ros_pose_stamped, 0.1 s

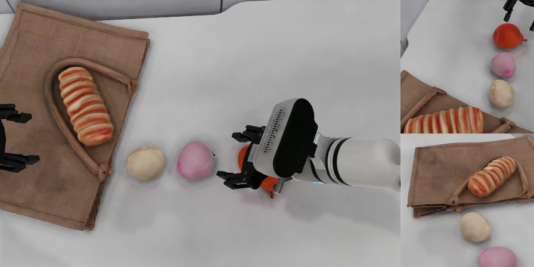R 375 -50 124, 28 57 -77, 90 -44 1, 58. L 411 256 174, 12 -63 -77, -98 -19 0, 59. Camera 159 19 932, 30 -2 -95, -7 -100 0
right_pose: {position: {x: 0.3750, y: -0.0497, z: 0.1239}, orientation: {x: -0.797, y: -0.500, z: -0.290, w: 0.177}}
right_gripper: {position: 0.0583}
left_pose: {position: {x: 0.4108, y: 0.2560, z: 0.1743}, orientation: {x: 0.725, y: -0.598, z: 0.261, w: 0.219}}
left_gripper: {position: 0.0589}

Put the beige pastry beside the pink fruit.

right_pose: {position: {x: 0.3713, y: -0.1168, z: 0.1337}, orientation: {x: -0.802, y: -0.491, z: -0.293, w: 0.172}}
right_gripper: {position: 0.0594}
left_pose: {position: {x: 0.4108, y: 0.2560, z: 0.1742}, orientation: {x: 0.725, y: -0.598, z: 0.261, w: 0.219}}
left_gripper: {position: 0.0594}
